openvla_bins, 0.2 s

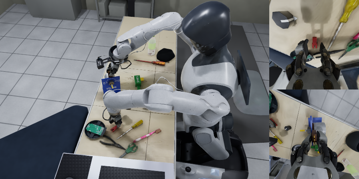R -162 -102 1314, -40 63 66, -24 -77 59, 15. L -114 215 1238, 0 64 77, 69 56 -47, 36. Camera 1122, 1 -65 -76

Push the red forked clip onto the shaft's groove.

128 128 128 128 128 128 0 128 133 134 128 128 128 76
